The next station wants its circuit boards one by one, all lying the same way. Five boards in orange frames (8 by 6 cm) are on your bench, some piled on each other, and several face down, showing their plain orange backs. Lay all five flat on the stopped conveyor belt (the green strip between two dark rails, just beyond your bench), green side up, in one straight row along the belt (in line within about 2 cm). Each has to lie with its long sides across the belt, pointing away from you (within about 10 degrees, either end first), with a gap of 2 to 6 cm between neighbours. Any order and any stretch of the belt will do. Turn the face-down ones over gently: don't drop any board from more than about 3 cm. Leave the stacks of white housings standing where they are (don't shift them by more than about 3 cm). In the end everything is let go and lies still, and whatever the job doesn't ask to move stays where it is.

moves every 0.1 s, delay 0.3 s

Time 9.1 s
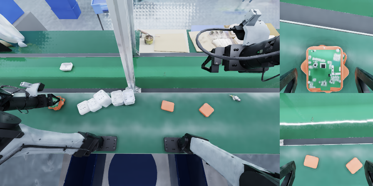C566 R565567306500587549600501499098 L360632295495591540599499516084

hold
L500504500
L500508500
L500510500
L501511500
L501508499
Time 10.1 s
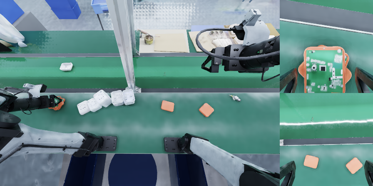C566 R565567306500587549600501499098 L360635295494591541599499516084

L501503499
L500502500
hold
hold
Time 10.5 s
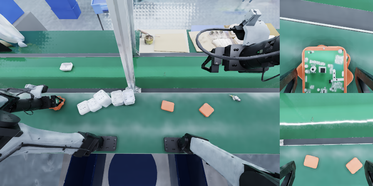C566 R565567306500587549600501499098 L360636295494591541599499516084

hold
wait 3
L500500500500500500463
L500500500500500500463
L500500500500500500482
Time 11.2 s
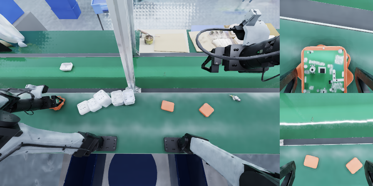C566 R565567306500587549600501499098 L360637295495591541599499516084

L500500500499500500487
L500499500500500500487
L500499500500500500487
L502491503
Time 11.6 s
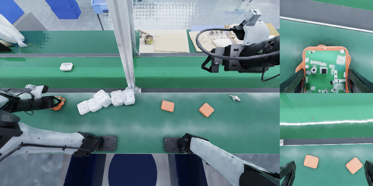C566 R565567306500587549600501499098 L360637295495591541599499516061

L505483507
L510478517499501500490
L514473526499502501490
L516473536499503503490
L514474538500502504490
L513477537500500505490
L513480537500500504490
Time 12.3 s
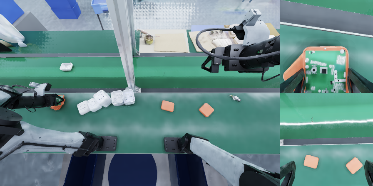C566 R565567306500587549600501499098 L365636299500593538599494513061

L514484536500499504490
L513487537500499503490
L514492537500499503490
L513495538500499503490
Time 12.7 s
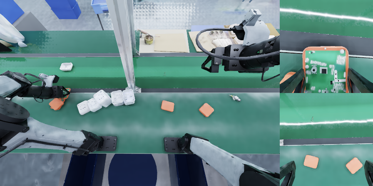C566 R565567306500587549600501499098 L373634310502593536600495508061

L514497538500500503490
L514497539501500503490
L514497539502500504490
L514497539503499504490
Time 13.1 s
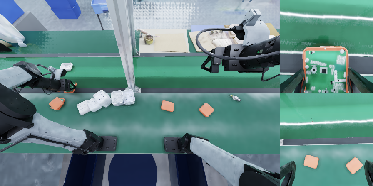C566 R565567306500587549600501499098 L380634321503594535600495506061

L515498539503499504490
L514498538503499504490
L508496528503499503490
L505496525503499503490
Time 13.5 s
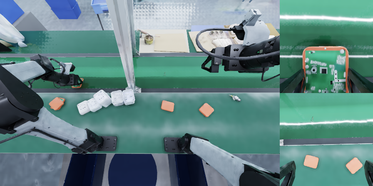C566 R565567306500587549600501499098 L387636332503594535600495502061

L503496524503499504490
L505497526504499504490
L506497523503500503490
L502495517503499503490
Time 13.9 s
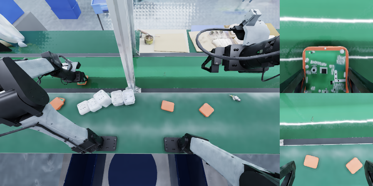C566 R565567306500587549600501499098 L392638339503593536600496501061

L499495515503499503490
L498496514503499504490
L499499513502499503490
L500501513502499503490
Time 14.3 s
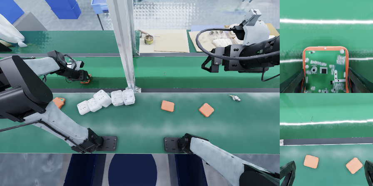C566 R565567306500587549600501499098 L394640343503593537600496500061

L501501512502499503490
L501500512502500503490
L501499509
L499499507
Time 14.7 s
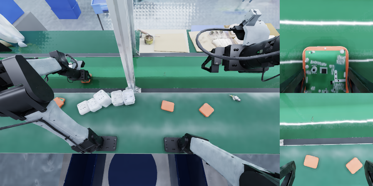C566 R565567306500587549600501499098 L395642345503592539600497501061

L499497506
L498496506501499503490
L498496506
L499496506
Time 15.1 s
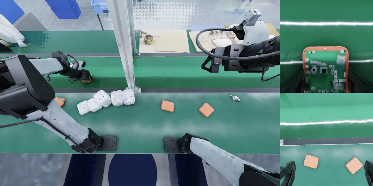C566 R565567306500587549600501499098 L395643346503592539600497500061

L499496506
L498496505
L497496504
L498496504
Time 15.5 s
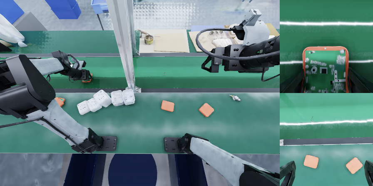C566 R565567306500587549600501499098 L395643346501592539600498500061

L499497502
hold
hold
hold
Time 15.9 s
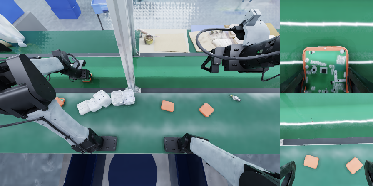C566 R565567306500587549600501499098 L395642347500592539600500501061

L500499501500500500519
L500499501500500500519
L500499500500500500513
hold
L498494494499499499500
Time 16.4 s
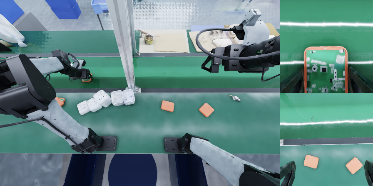C566 R565567306500587549600501499098 L395642347500592540600500501071

L496488491498497498500
L488484482495492497506
L480478477495488497506
L472476472495485498500
L468475469496483499500
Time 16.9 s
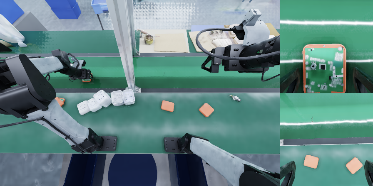C566 R565567306500587549600501499098 L395642346501593536600498502079

L468473469496482500500
L469474469496482500500
L469475469496481500500
L469477468496481500500
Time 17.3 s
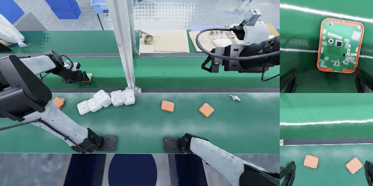C566 R565567306500587549600501499098 L390640336502596526599494516083

L470477467496481500500
L470478467496481500500
L471478466496480501500
L471478466496480501500
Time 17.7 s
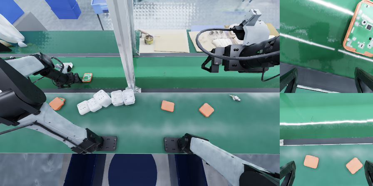C566 R565567306500587549600501499098 L382637327501598519594492534083

L472479465496480501500
L471480465496480501500
L473483463496481501500
L474485464496481501500
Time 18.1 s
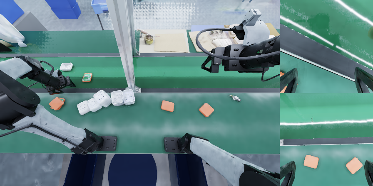C566 R565567306500587549600501499098 L375635316501599511585493552083

L482487473497486501500
L484489477497488501500
L487492478497489500500
L487494477497489500500
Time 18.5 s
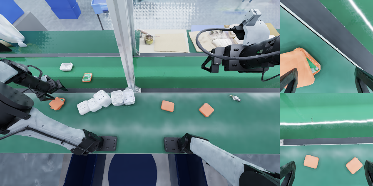C566 R565567306500587549600501499098 L367632306501600505574495568083

L488496478497490500500
L492497483497493500500
L494499486497494500500
L495501486497495499500
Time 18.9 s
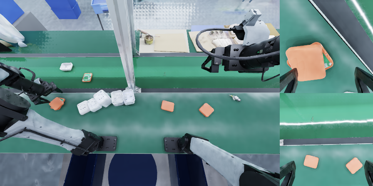C566 R565567306500587549600501499098 L363631301501600503566497575083

L494503485497495499500
L494505484497495499500
L494506485497495499500
L496507485497495498500
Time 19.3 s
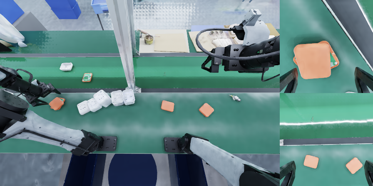C566 R565567306500587549600501499098 L362631299500600502563498578083

L498506487497496498500
L499505489497497498500
L500504490497498498500
L500504491498498498500
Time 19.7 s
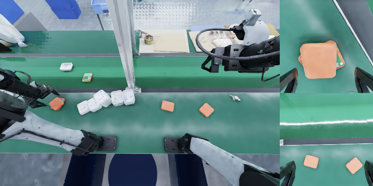C566 R565567306500587549600501499098 L360631297501600501560499580083

L499503491498498499500
L499503491498498499500
L500503493
L501503495
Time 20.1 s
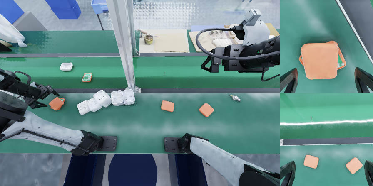C566 R565567306500587549600501499098 L360632297501600501560499580083

L502503496
L502502497
L503502497
L503502498
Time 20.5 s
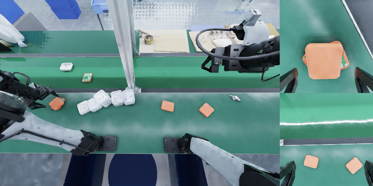C566 R565567306500587549600501499098 L359632295501600500559500581083

L502502499
L502502499
L502502499
L502502499
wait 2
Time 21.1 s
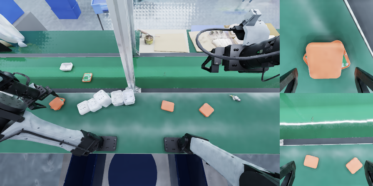C566 R565567306500587549600501499098 L360632295501600499558500581083

hold
L501505499
L501509498
L501510498
L498509500
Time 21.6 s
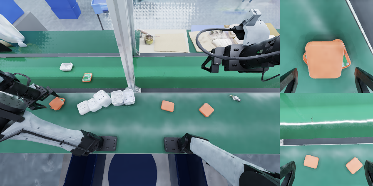C566 R565567306500587549600501499098 L360633294502600499558500581083

L497507500
L497507500
L497508501
L497509501
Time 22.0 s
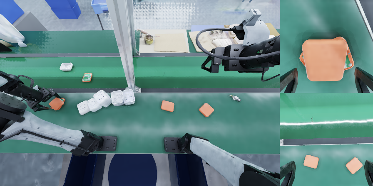C566 R565567306500587549600501499098 L362636293503600498558500581083

L497506501
L497503501
L496500502
L496500502
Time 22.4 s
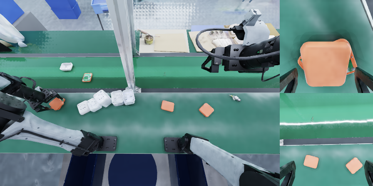C566 R565567306500587549600501499098 L362638293503600498558500581083

L496500502
L496500502
L498500501
hold
hold
